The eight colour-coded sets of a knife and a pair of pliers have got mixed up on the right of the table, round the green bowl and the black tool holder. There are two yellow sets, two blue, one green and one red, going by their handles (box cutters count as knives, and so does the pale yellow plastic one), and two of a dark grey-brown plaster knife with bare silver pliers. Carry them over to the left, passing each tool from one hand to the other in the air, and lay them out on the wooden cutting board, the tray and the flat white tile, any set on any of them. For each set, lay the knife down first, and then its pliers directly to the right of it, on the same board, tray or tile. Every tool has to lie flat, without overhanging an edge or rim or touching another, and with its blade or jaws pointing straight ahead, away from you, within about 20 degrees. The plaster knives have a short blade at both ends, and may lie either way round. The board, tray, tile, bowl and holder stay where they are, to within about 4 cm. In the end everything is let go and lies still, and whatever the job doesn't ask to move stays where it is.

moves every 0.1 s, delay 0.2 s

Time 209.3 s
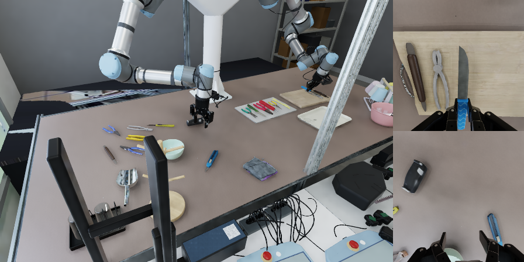C535 R502672504495600498573502431073 L726689663487594532407500463021

R393521463499543498500
R383520466499546498500
R377519471499548497500
R377517478500548497500
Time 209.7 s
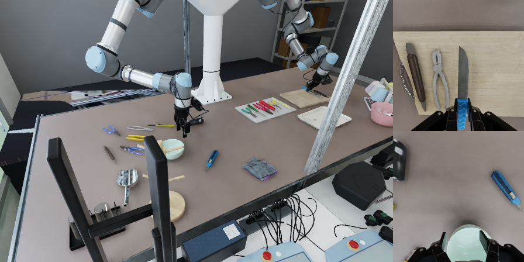C535 R476678493496600498543500410073 L725689663487594532407500463021

R382515486500546497500
R390513493500542497500
R401511498500538497500
R413508502500533498500
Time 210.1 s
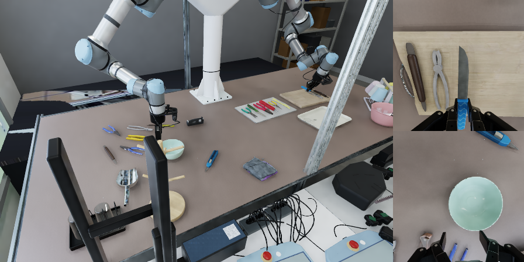C535 R447683487497600499505499400073 L725689662487594532407500463021

R428506504500528498500
R443504505500522498500
R460503504500516499500
R475502503500510499500
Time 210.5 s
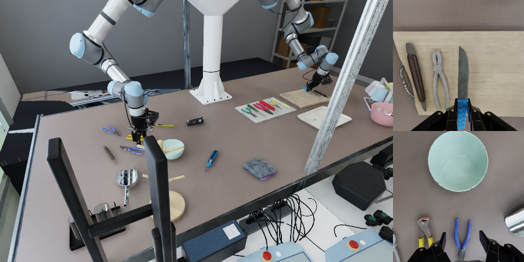C535 R425685488499600500476499403073 L725689662487594532407500463021

R486501502500505499500
R493500501
R497500501
hold
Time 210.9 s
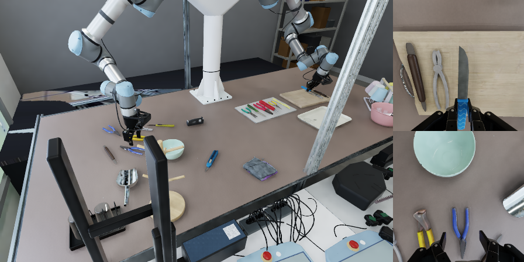C535 R417686488500600500466500406073 L725689662487594532407500463021

hold
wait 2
R501506500 L500501500
R500512500 L500502500
R500518500 L500504500
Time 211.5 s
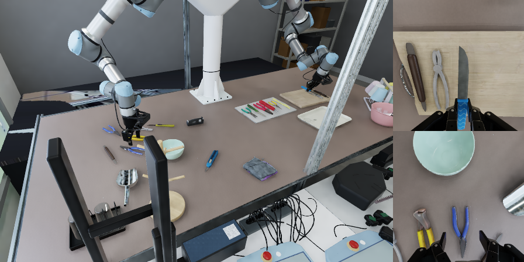C535 R416686489500600500466500406073 L725689662487594532407500463021

R501522500 L500505500
R501523500 L501507500
R501524500 L500507500
R500525500 L500507500
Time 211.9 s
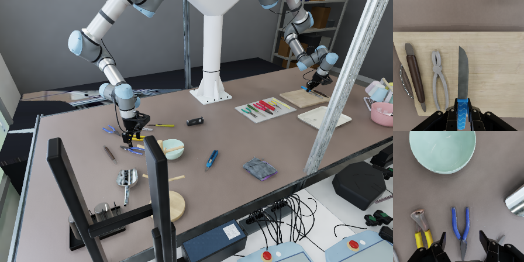C535 R416689489500600500465500406073 L725689662487594532407500463021

R500519500 L500505500
R501519500 L500509500
R501520500 L500513500
R501518500 L500514501
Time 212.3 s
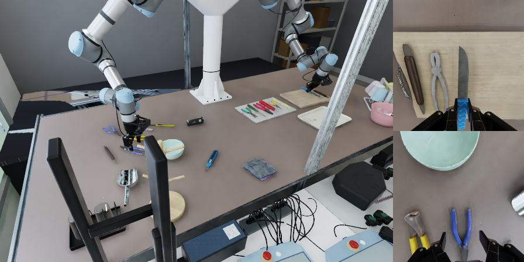C535 R416695489500600500465500406073 L725691662487594532407500463021

R501517500 L500515501
R501513500 L501512501
R501510500 L501510501
R501507500500499500460 L501507501500500499514
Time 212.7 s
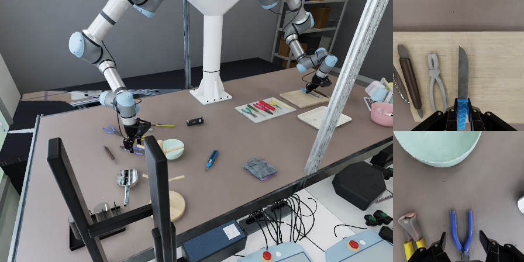C535 R416699489500600500465500406073 L725694662487594532407500463021

R501504500500499500460 L501505501500500499510
R501503499500499500460 L500503501500500499510
R501502499 L500502501500500500510
R501501500500499501460 L501501501500500500508
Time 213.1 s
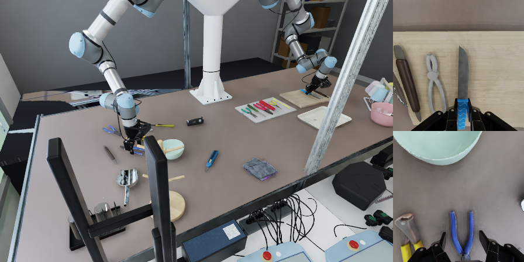C535 R416701489500600500466500406065 L725695662487594532407500463021

R501501500500500501460
R501498500500500501460 L501498502
R501495500500500500460 L501495502
R501484500 L501484501
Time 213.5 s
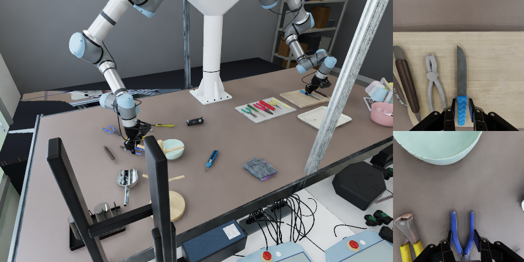C535 R416701489500600500466500406050 L725695662487594532407500463030

R501473500 L500473501
R503462502 L498468499500500500516
R506455504 L495465498500500500516
R508460505 L495472499500500500516
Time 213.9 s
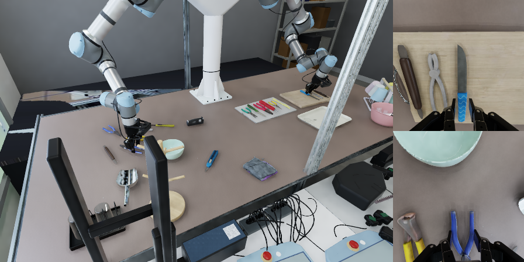C535 R416698489500600500466500406050 L725692662487594532407500463030

R508468506 L495478499500500500516
R507477505 L497485500500500500506
R507484505 L498490500
R506488504 L498493500
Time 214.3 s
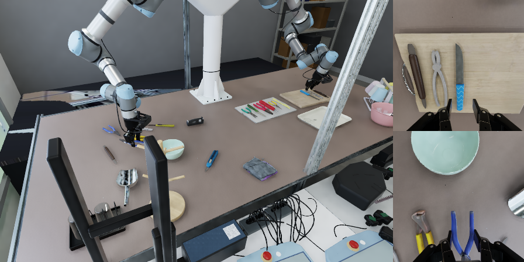C535 R418689490500600500466500406050 L724685661487594532407500463046

R505490504 L499494500
R505492503 L499495500
R504493503 L499496500
R504494503 L500496500
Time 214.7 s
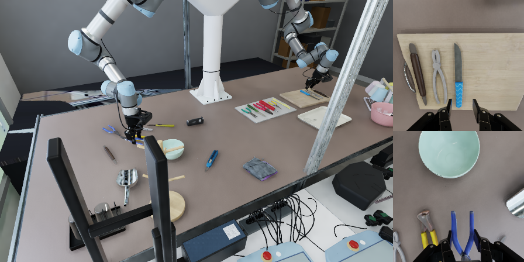C535 R419686491500600500466500406050 L724683661487594532407500463046

R504494502 L500496500
R504495502 L500497501
R503495502 L500497501
R503495502 L500497501
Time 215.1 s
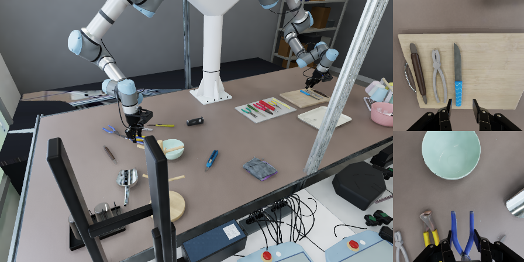C535 R420684491500600500466500406049 L723682661487594532407500463046

R503496502 L500498501
R503496502 L500498500
R503496502 L500498500
R502496502 L500498500
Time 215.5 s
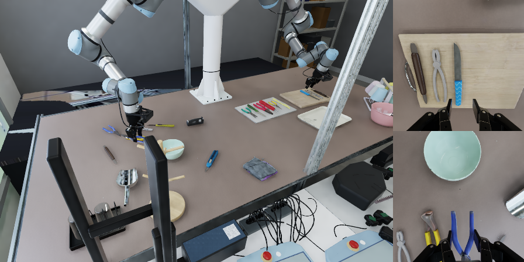C535 R420683492500600500466500406049 L723682661487594532407500463046

R502496501 L500497500
R502496501 L499497500
R503496501 L499497500
R503496501 L499497500
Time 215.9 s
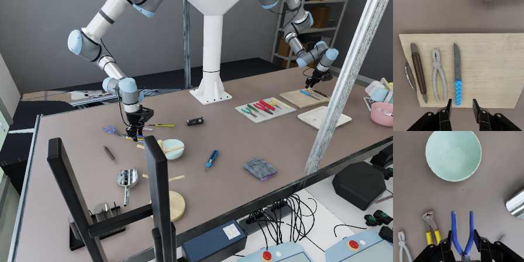C535 R421682492500600500466500406049 L723681661487594532407500463046

R502497501
R502497501
R501498501
hold
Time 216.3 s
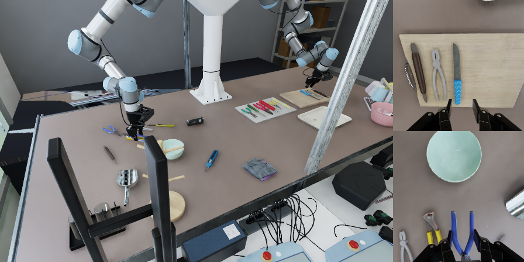C535 R421682492500600500466500406049 L723681661487594532407500463046

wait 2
R503499500500499501490
R509499500500496501490
R518500499500492501490
R531500499500486501490
R544500499500480502490
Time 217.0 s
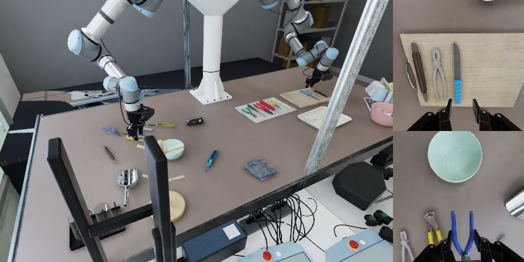C535 R422681493500600500467500406049 L723681661487594532407500463046

R558500501500474502490
R571499504500468502490
R583498508500463503490
R594498514500458503490
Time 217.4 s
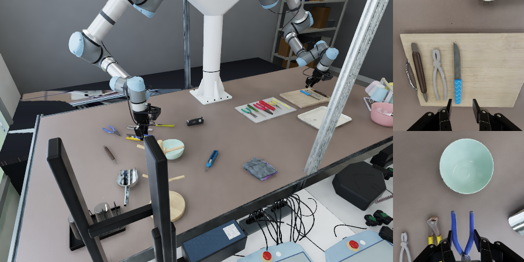C535 R431681492499600500481500402049 L723681661487594532407500463046

R603496520500454503490
R611495528500450503490
R618493537500446503490
R622491546501443503490
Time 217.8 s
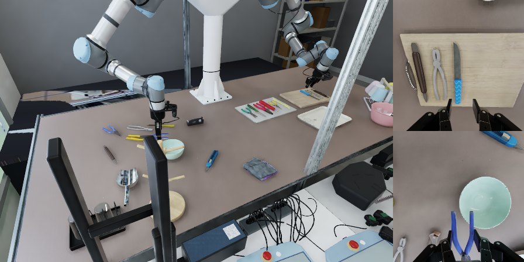C535 R452681495497600499514500401049 L723681661487594532407500463046

R595492539501456502490
R596490546501454502490
R598488555502452502490
R607484567502446502490
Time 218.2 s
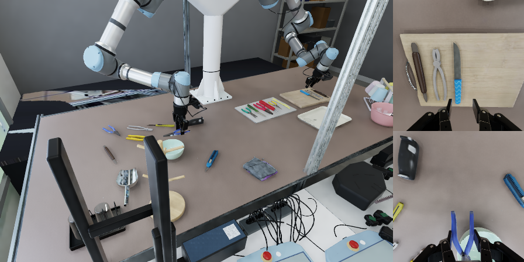C535 R480679503495600498555501416049 L723681661487594532407500463046

R585486556502456501490
R588483565502453501490
R588479573502451501490
R593474585503446501490
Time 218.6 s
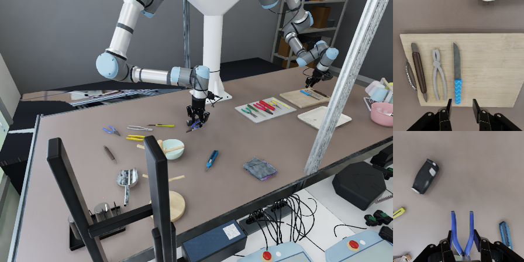C535 R503676516494600497583503444049 L723681661487594532407500463046

R574478570502456500490
R573474577502454500490
R571470582502453500490
R573465591503449500490
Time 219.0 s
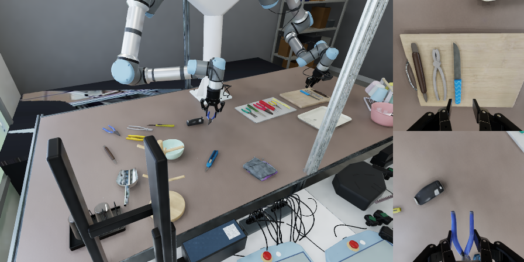C535 R523671533495600497598505481049 L723681661487594532407500463046

R572460599503446500490
R567457601503445499490
R560455600503447499490
R552454596503449499490
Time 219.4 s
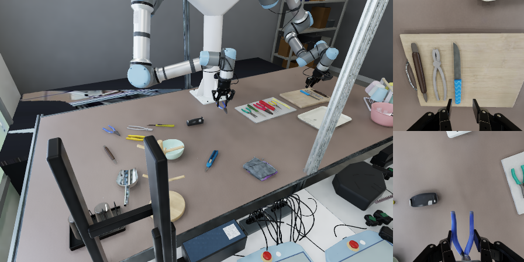C535 R540663553496600498597505522049 L723681661487594532407500463046

R545455590502453498490
R538457582502457498490
R531460574502461498490
R525464564502466498490
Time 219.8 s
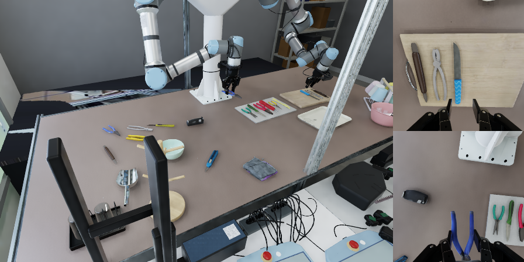C535 R554652576498600499580503560049 L723681661487594532407500463046

R519469554501472499490
R514475542501478499490
R510481531501484499490
R506488520500490499490
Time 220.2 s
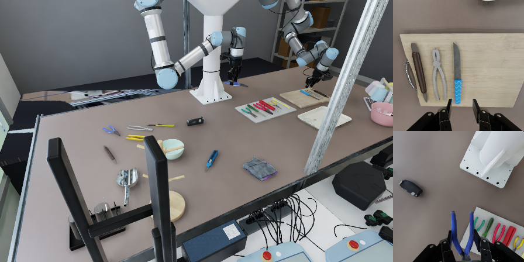C535 R560644592499600500559501581049 L723681661487594532407500463046

R504492512500494499490
R502496507500497500490
R502498504
R501498502
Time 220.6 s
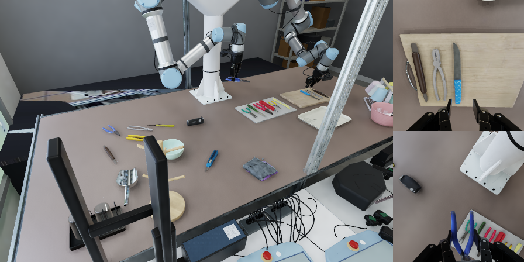C535 R562640597500600500550500586049 L723681661487594532407500463046

R501499502
hold
hold
hold
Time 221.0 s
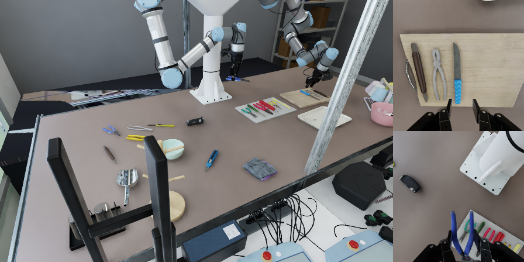C535 R562640598500600500550500587049 L723681661487594532407500463046

L498500496
L491499486500498499500
L480497470500496499500
L465495451499494498500
L447491432498492497500
L428487416498489497500
L409482403497487497500
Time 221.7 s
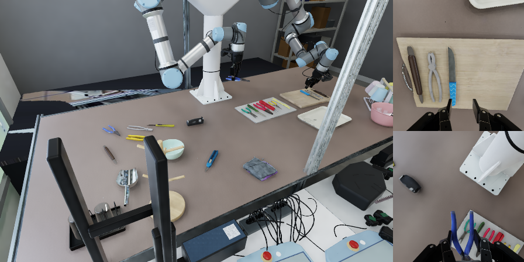C535 R563640598500600500549500587049 L719680655488594531408501460046

L425484423498489498500
L411479418498488498500
L396473415498486498500
L414477432498489499500
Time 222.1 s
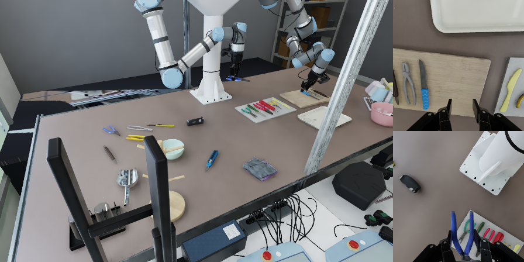C535 R563640598500600500549500587049 L701677635487595529412503452046

L395470427498487499500
L379463426498485500500
L400469442498488500500
L383460440498486500500
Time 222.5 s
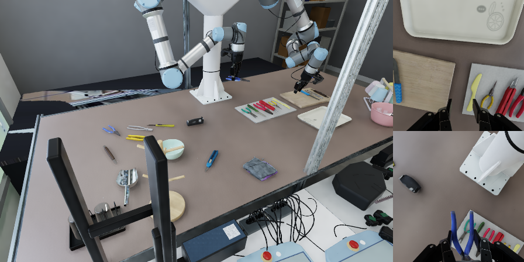C535 R563640598500600500549500587049 L678671617486596526418503443046

L413469458499489500500
L395460456499487501500
L379451457499485502500
L400459466499488502500
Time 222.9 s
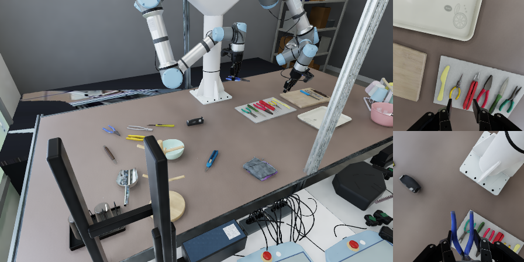C535 R563640598500600500549500587049 L652663603483596523425502434046

L386450468500486502500
L381444474500485503500
L405454481501488502500
L400448485501487503500
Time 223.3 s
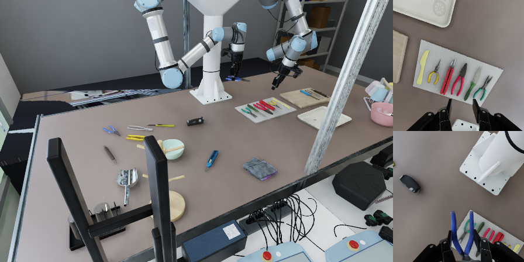C535 R563640598500600500549500587049 L627653594480596520433501426046

L401446490501487503500
L401443493501487504500
L407445497502488504500
L421451499502490503500
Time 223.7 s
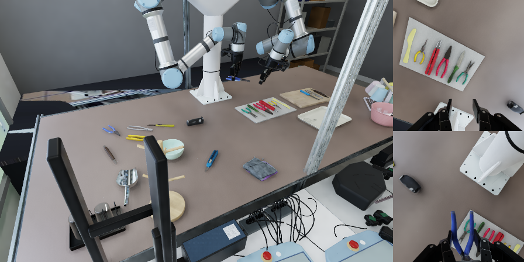C535 R562640598500600500549500587049 L602641590475595518442501419046

L441462501501492503500
L462475501501495502500
L478485501500497501500
L488492501
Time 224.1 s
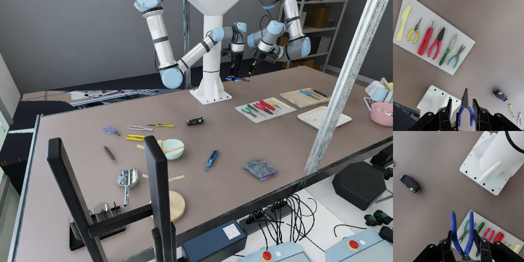C535 R562640598500600500549500587049 L583630590471594517449501414046

L494495501
L496497501
L498498500
L498498500
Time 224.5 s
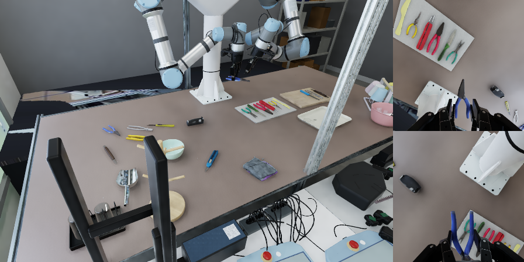C535 R562640598500600500549500587049 L579627590471594517451500413046

L499498500
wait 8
R505482496500498499490
R511464493500497499490
R513456492
R514454492
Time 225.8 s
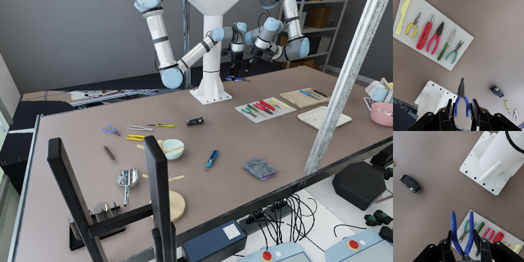C535 R563639598500600500549500587049 L579627590470594517451500413046

R511463494
R508473496
R505483497
R503490498
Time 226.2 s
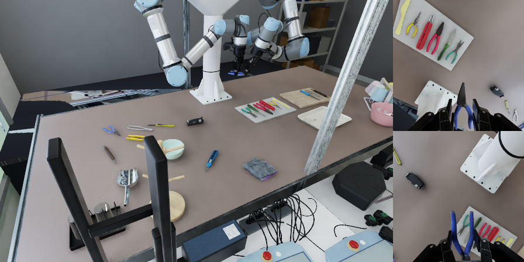C535 R566629596501600500547500588049 L579627590470594517451500413046

R501495499
R501497500
hold
hold
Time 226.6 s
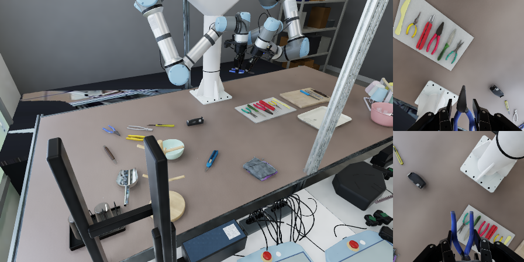C535 R567626595501600500547500588049 L578627590470594517451500413046

hold
L500500500500500500460
L500500500500500500460
L500500500500500500460
hold
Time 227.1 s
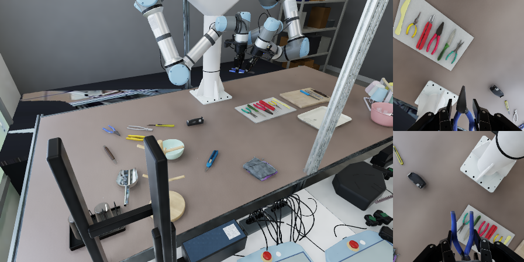C535 R567626595501600500547500588049 L578627590470594517451500413046

L500500500500500500465
L500500500500500500479
L500500500500500500479
R501500501500500500516 L500500500500500500479
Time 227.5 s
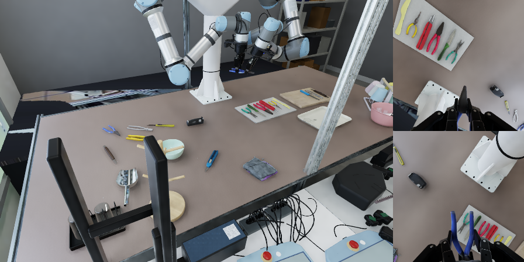C535 R567626595500600500547500588049 L579627590470594517451500413021

R501500501500500500516
R501500501500500500516
R500500501500500500516
R500496501500500500511
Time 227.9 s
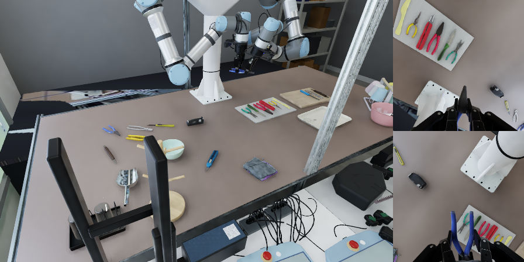C535 R567626595500600500547500588052 L579627590471594517451500413021

R500493501
R500483501
R500474501
R500468500500500499478
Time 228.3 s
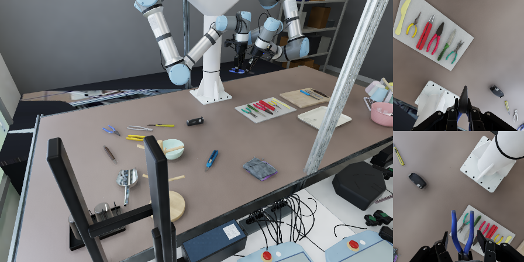C535 R567625595500600500547500588065 L579627590471594517451500413020

R499466500500500499478
R499474500500500500478
R499482500
R500490500500500500494
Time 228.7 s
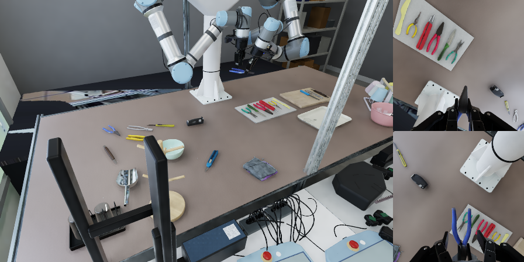C535 R567618595500600500547500588057 L579627590471594517451500413020

R500495500
R500497500
hold
hold
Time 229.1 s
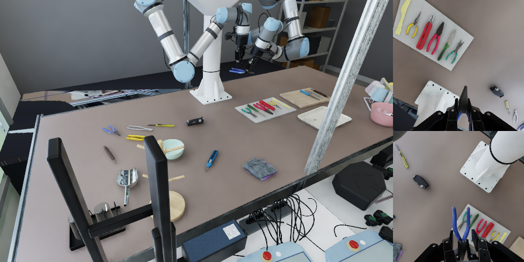C535 R567615595500600500547500588043 L579627590470594517451500413020

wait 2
L503503499
L513510498500502500490
L528521497499505499490
L549535496499508498490
L570548497498511497490
L592560499498513497490
L612569504498516497490
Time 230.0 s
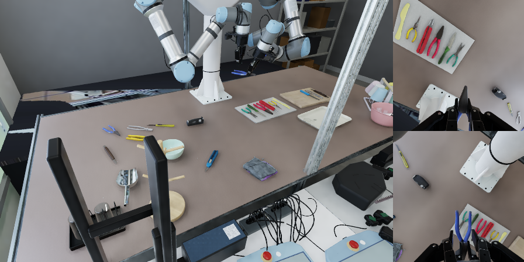C535 R567614595500600500547500588043 L584631590472594517448500415020

L592556505499513497490
L605560512499515497490
L618564521500516497490
L597551518500513498490
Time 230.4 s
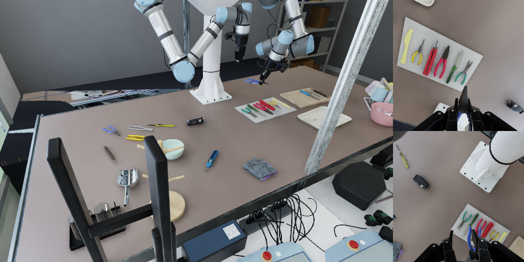C535 R567614595500600500547500588043 L607645589476595519438500421020

L615556528500515498490
L628559540500517499490
L605547535500513499490
L619550547501515500490
